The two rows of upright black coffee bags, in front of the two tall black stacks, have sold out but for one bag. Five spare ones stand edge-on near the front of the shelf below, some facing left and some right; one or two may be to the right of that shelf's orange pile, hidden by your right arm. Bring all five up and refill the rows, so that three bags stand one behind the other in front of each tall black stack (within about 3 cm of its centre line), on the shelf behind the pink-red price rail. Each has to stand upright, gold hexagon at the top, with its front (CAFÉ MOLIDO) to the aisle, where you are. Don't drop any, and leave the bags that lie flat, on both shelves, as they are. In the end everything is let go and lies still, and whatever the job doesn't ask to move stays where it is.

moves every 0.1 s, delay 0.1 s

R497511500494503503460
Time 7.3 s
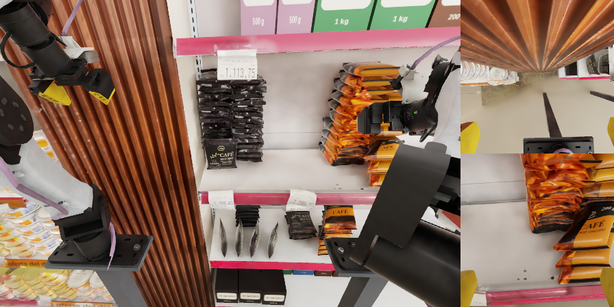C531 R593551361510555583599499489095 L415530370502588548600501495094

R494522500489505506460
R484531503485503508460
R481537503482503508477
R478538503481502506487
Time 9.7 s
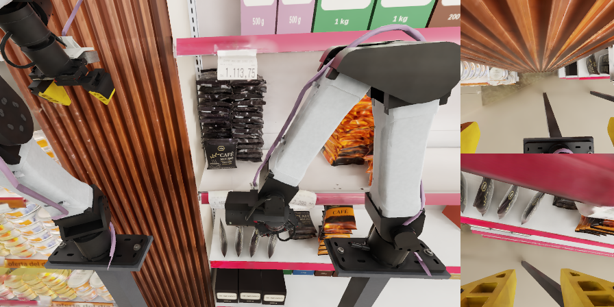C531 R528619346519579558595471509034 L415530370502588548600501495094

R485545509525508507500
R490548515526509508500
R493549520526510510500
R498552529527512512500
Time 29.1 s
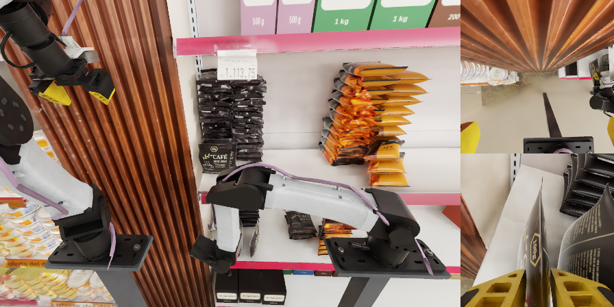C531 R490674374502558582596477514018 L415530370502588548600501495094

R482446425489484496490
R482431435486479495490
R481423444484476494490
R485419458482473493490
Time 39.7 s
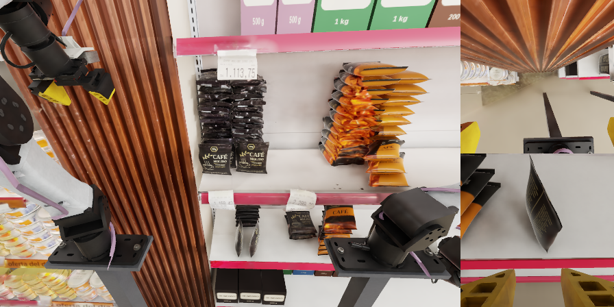C531 R646667353508564576600492496035 L415530370502588548600501495094

R510490525504482502500
R506490523504486503500
R500492520504491504500
R498495520504494504500
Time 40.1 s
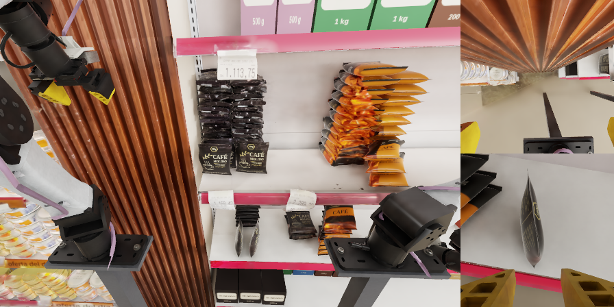C531 R652666360496564577599491513035 L415530370502588548600501495094

R495499523504495504500
R493504525503496505500
R491509526503496506500
R490513525503497506500
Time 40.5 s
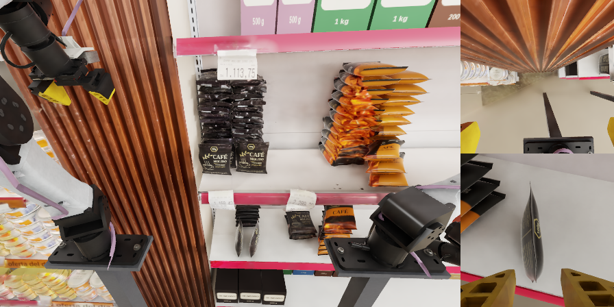C531 R651667366490563577598492519035 L415530370502588548600501495094

R493513523503498506500
R495512521503498505500
R497509519503499504500
R498508517503499503500
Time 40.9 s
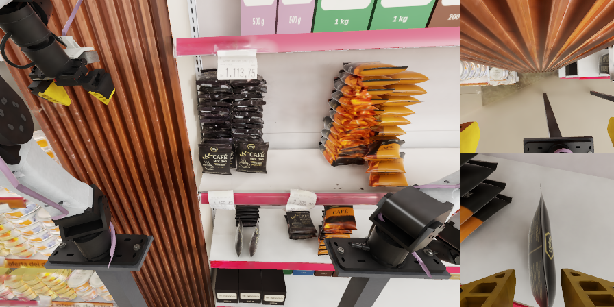C531 R648673372485563576597497522035 L415530370502588548600501495094

R498505514503499503500
R499504511503499503500
R500500508503500502500
R499499506503500502500
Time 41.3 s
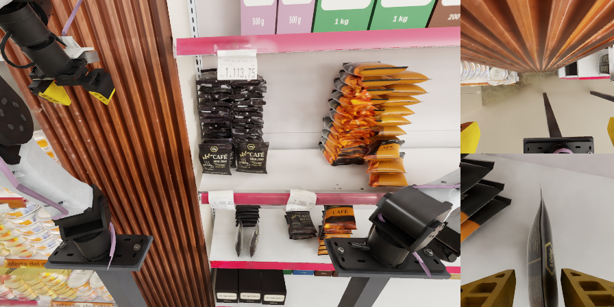C531 R648675375483563576597498523035 L415530370502588548600501495094

R498498505503500502500
R498498505503500502500
R498498506503500502500
R498498505503500502500
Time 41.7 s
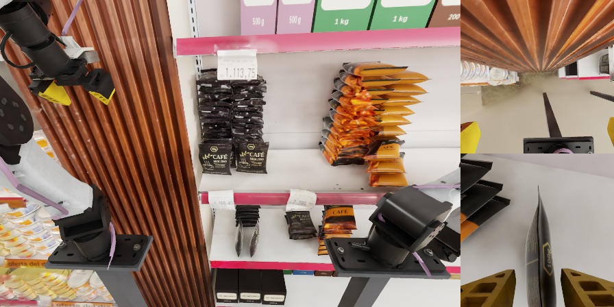C531 R648676375483563576597498523035 L415530370502588548600501495094

R499498505503500501500
R500498504
R501498503
R502499501
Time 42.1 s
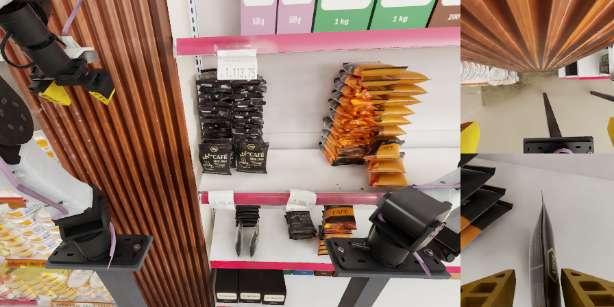C531 R647675376482561577597500523035 L415530370502588548600501495094

hold
hold
hold
hold
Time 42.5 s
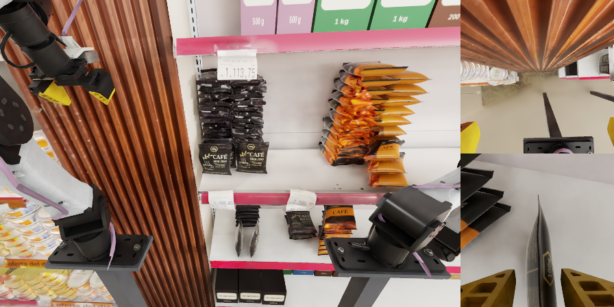C531 R648675376483561578597499523035 L415530370502588548600501495094

hold
R500500499500500500466
R499500499500499500466
R497496493500498500485
R495492487499497500486
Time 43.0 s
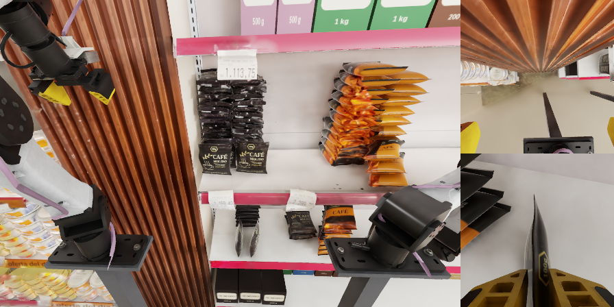C531 R648675376482561578597498523015 L415530370502588548600501495094

R496488477499497500486
R500484466
R509475449497502499490
R515469435494504498490
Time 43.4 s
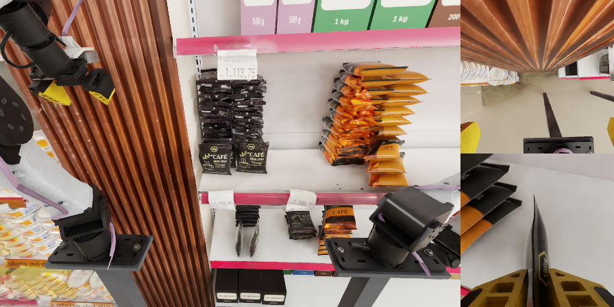C531 R645674370480560578597500525015 L415530370502588548600501495094

R519455426491509501490
R520445424488512504490
R514431431484515509490
R507423438480518513490
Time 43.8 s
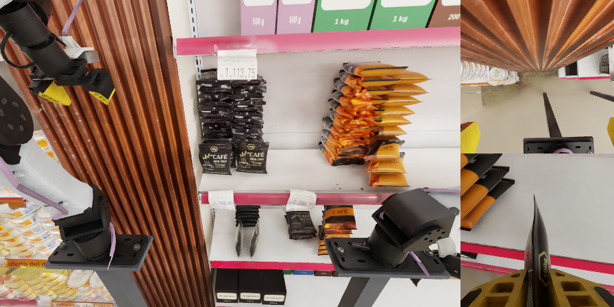C531 R652662346491565576600504509015 L415530370502588548600501495094

R498419451477520516490
R493419461475522517490
R485422471475525517490
R480425476474527517490
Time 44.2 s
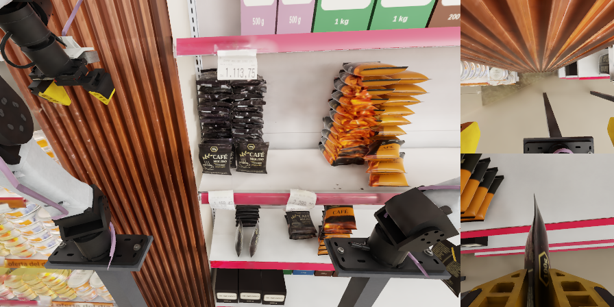C531 R655636331500578563599511487015 L415530370502588548600501495094

R475429484475530515490
R472432489475532513490
R466434497477533510490
R463436499478535507490
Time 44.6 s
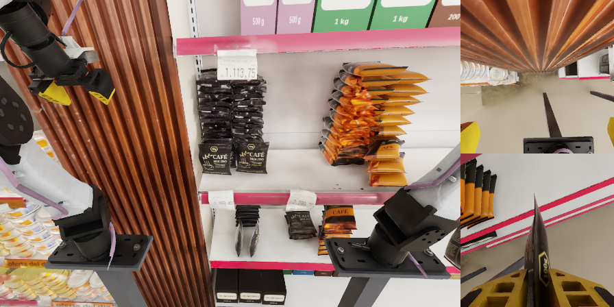C531 R650612328507589544591513460015 L415530370502588548600501495094

R458439503480537502490
R454441505482538499490
R448444507487537495490
R445447506490536492490
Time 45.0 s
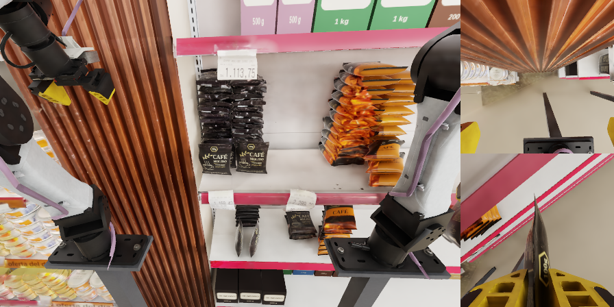C531 R638590335519594527576504435015 L415530370502588548600501495094

R444455501494532490490
R446463496497529490490
R452473489500525491490
R457478487502521491490
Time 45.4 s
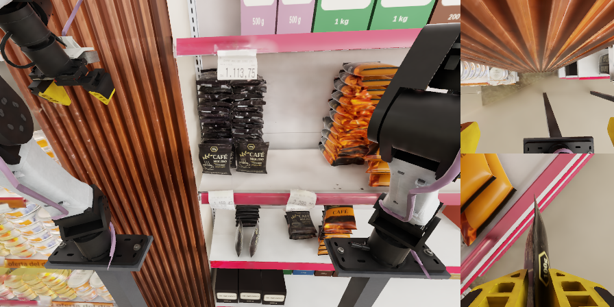C531 R618574342531592522564497423015 L415530370502588548600501495094

R465481486504516491490
R470482488506512491490
R477482490508509492490
R482481494509507492490
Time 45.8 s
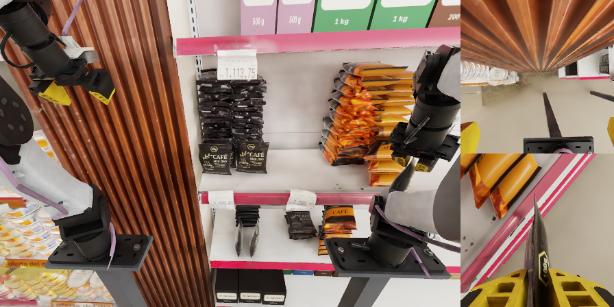C531 R601570342534590526562499422015 L415530370502588548600501495094

R486478503512505492490
R488474512516503491490
R486472524521503492490
R485471534524504493490
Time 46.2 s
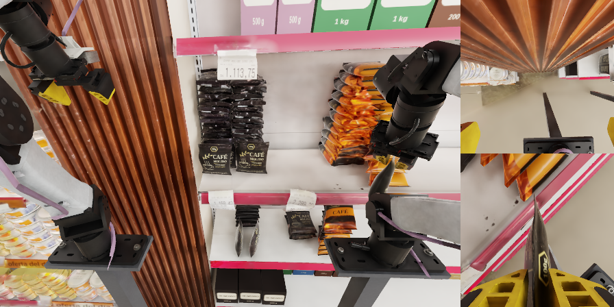C531 R590568344532589533569502428015 L415530370502588548600501495094

R478473545526506492490
R473474554529507492490
R459480563532507491490
R450482568535508491490
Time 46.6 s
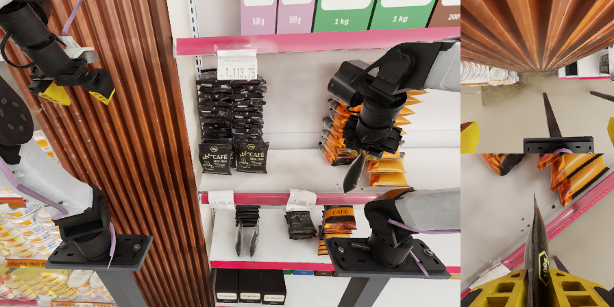C531 R578567355533583545576505435015 L415530370502588548600501495094

R446493565534508490490
R446500561532508490490
R461507551524506491490
R472509543518504491490
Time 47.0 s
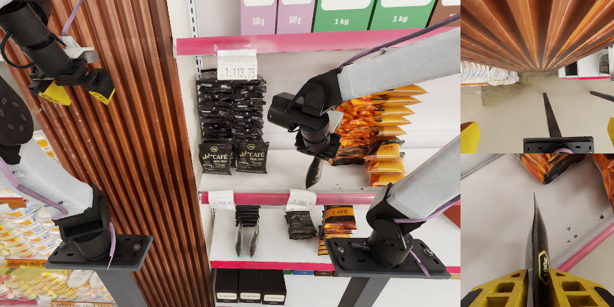C531 R560576370544572554578500437015 L415530370502588548600501495094

R488503536514505493490
R497497533512506494490
R502499523508506497490
R506501515506506498490
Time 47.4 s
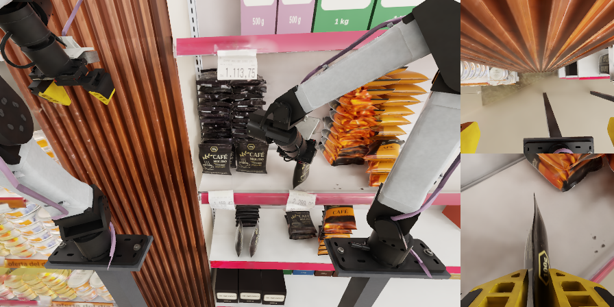C531 R555581379552564556576496435015 L415530370502588548600501495094

R505500508504504498490
R504500505503503499490
R504499503502502500490
R504499503
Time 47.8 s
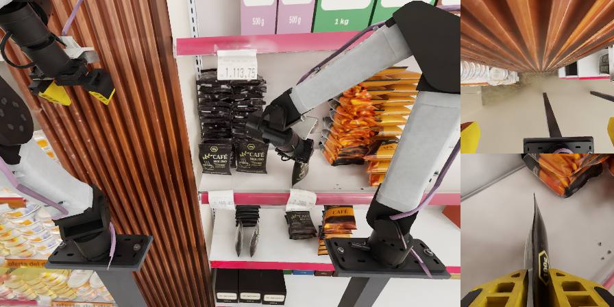C531 R555582381554562557574497433015 L415530370502588548600501495094

R504499502
R503499502
R503499501
R502499501
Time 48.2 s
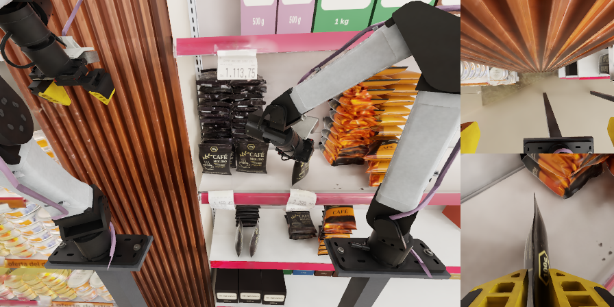C531 R555582382555562557573498432015 L415530370502588548600501495094

R502499500
R502499500
hold
hold
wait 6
